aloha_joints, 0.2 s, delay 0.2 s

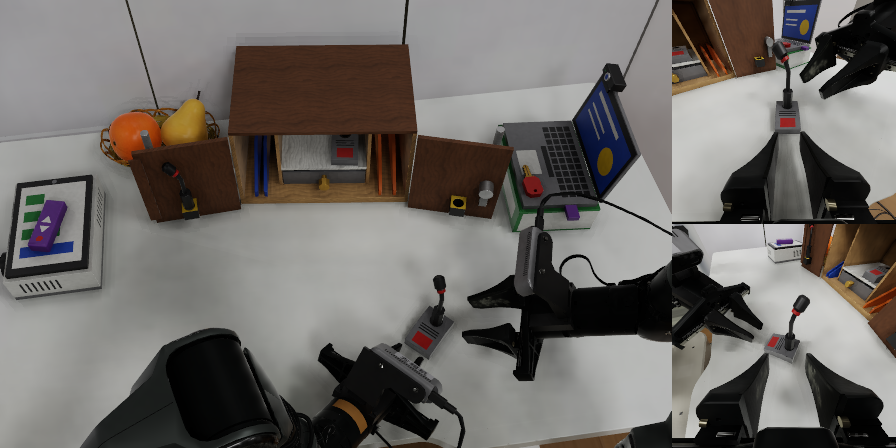R joints -23 109 -24 -94 -59 8, 249 -198 62, 31 79 -53, 93 -37 0, 45. L joints -70 132 -44 -29 -61 5, 218 -102 33, 63 -66 -40, -72 -69 0, 26. Camera -125 36 869, 56 -8 -83, -14 -99 0
[-1.229, 2.310, -0.769, -0.507, -1.057, 0.087, 0.26, -0.404, 1.908, -0.412, -1.634, -1.023, 0.147, 0.45]

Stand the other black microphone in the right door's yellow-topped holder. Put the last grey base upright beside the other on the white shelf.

[-1.205, 2.337, -0.824, -0.488, -1.032, 0.099, 0.58, -0.310, 1.982, -0.438, -1.510, -1.018, 0.095, 0.34]
